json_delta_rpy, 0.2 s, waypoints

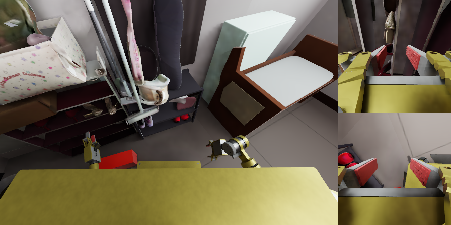R 298 -298 -288, 13 16 -98, -99 3 -13, 70. L 378 545 -156, 89 46 -7, -1 -13 -99, 45. Base. Camera 63 -2 596, 55 0 -83, -1 -100 0

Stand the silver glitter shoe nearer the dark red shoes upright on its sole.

{"right": {"position": {"x": 0.1, "y": 0.1, "z": 0.0}, "grip": 0.86}, "left": {"position": {"x": 11.3, "y": 3.3, "z": 4.2}, "rotation": {"roll": 1.6, "pitch": -0.7, "yaw": -0.5}, "grip": 0.56}}
